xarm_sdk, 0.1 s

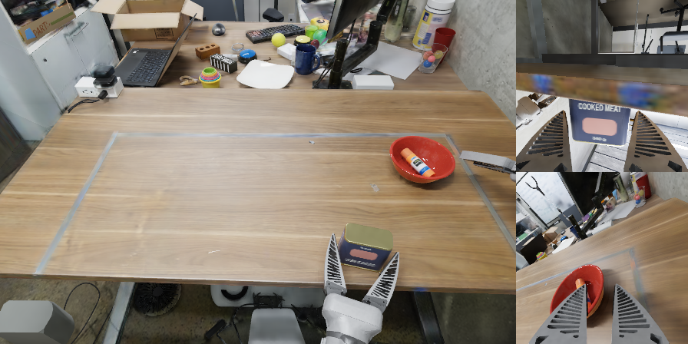R 700 -267 89, 79 35 -50, 8 -87 -48, 46. L 473 40 51, 93 -33 15, 33 94 -2, 116. Camera 145 244 632, 68 2 -73, 2 -100 -1
right.set_servo_cartesian([699.8, -266.8, 89.3, -135.9, -45.9, -29.7])
right.set_gripper_position(323)
left.set_servo_cartesian([472.6, 40.3, 51.2, -7.1, 81.5, -26.4])
left.set_gripper_position(823)

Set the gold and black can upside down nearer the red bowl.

right.set_servo_cartesian([699.8, -266.8, 89.3, -135.9, -45.9, -29.6])
right.set_gripper_position(330)
left.set_servo_cartesian([473.8, 40.8, 57.2, -8.5, 80.7, -27.2])
left.set_gripper_position(850)
